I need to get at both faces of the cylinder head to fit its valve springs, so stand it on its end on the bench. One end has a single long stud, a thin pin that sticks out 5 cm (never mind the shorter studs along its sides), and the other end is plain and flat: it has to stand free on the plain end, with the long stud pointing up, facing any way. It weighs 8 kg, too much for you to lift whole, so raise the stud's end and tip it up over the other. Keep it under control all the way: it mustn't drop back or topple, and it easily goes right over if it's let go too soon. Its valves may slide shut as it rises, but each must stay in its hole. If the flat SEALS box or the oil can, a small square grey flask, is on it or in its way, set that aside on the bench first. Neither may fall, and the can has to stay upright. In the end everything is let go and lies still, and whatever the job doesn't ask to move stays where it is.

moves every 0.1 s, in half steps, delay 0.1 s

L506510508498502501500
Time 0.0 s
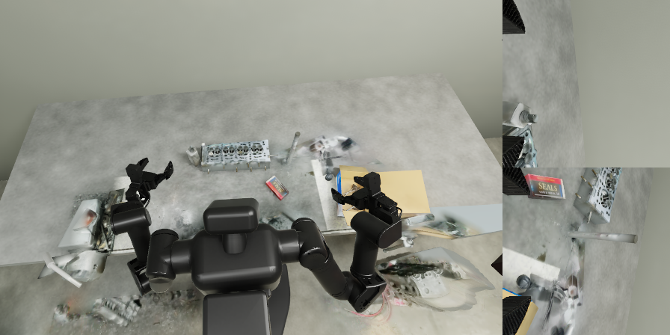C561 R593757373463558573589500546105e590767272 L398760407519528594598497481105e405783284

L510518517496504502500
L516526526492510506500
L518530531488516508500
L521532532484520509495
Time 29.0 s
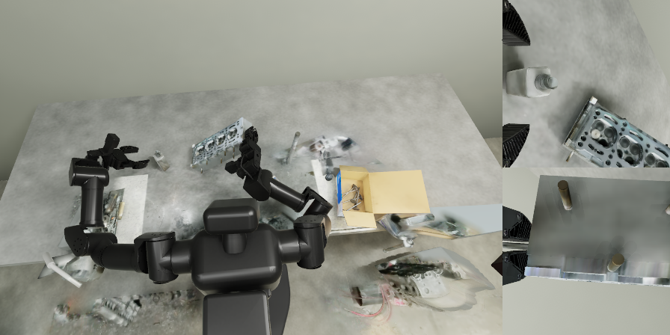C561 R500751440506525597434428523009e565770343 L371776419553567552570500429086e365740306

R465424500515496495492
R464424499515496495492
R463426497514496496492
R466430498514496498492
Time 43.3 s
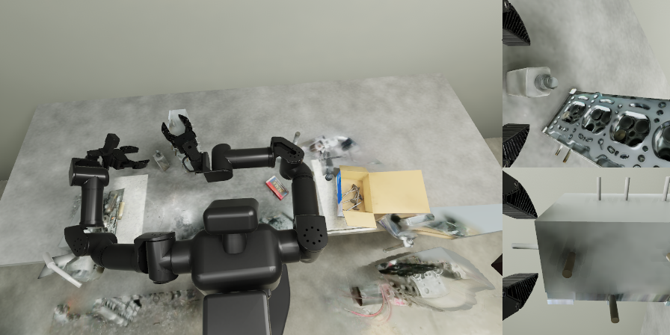C561 R418721428447505585415503447062e538719373 L371776419553567552570500429086e365740306

R512484473
R512484473
R510484474
R509486476
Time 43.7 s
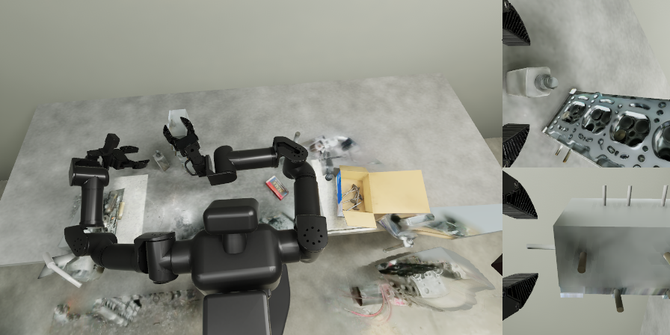C561 R420719424447505585415503447062e540718373 L371776419553567552570500429086e365740306

R508484479
R508486479
R507486481
R505488482
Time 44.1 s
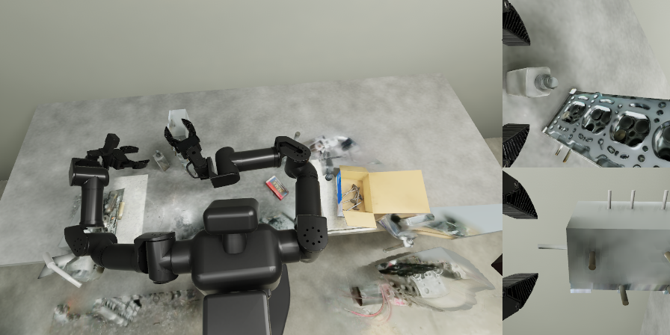C561 R422717420447505585415503447062e542717373 L371776419553567552570500429086e365740306

R504488485
R504488485
R505488487e504484500
R503490488e503484501
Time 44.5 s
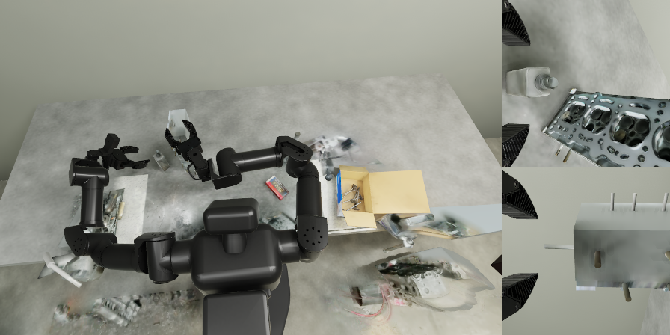C561 R424716418447505585416503447062e543717373 L371776419553567552570500429086e365740306

R501492488
R502494490
R506490484
R510484478
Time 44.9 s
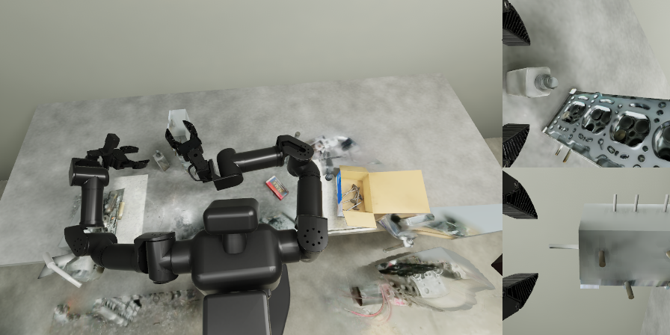C561 R425715416447505585415503447062e544715374 L371776419553567552570500429086e365740306

R507480477
R502486486
R499492494
R498496496
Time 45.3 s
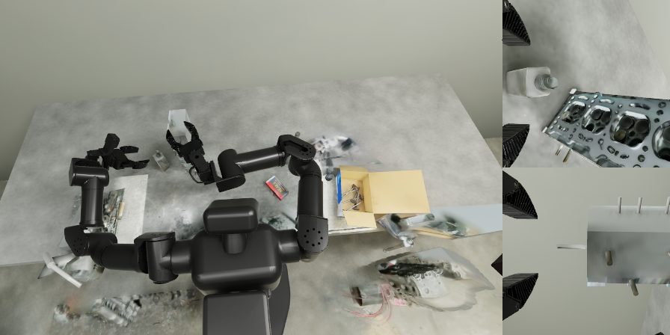C561 R426713414447505584416503447062e545714374 L371776419553567552570500429086e365740306

R498496496
R498496496
R499496498
hold
hold
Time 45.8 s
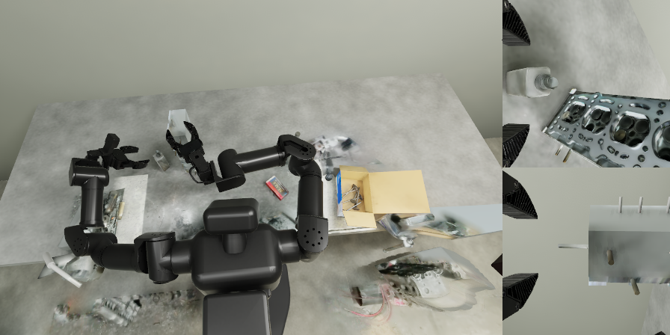C561 R426712413447505584416503446062e545714374 L371776419553567552570500429086e365740306

hold
hold
hold
hold
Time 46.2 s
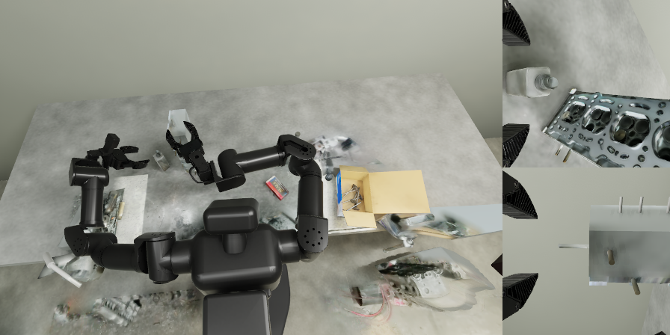C561 R426712413446505584416503446062e546714374 L371776419553567552570500429086e365740306

hold
hold
hold
hold
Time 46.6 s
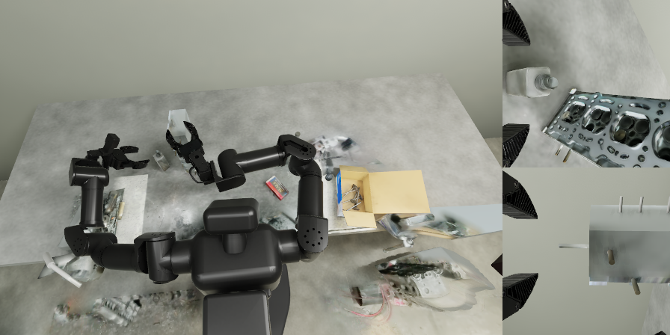C561 R426712413446505584416503446062e546714374 L371776419553567552570500429086e365740306

hold
hold
hold
hold
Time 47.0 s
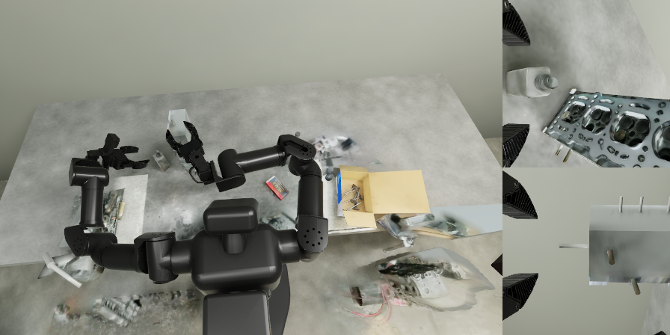C561 R426712413446505584416503446062e546714374 L371776419553567552570500429086e365740306

done
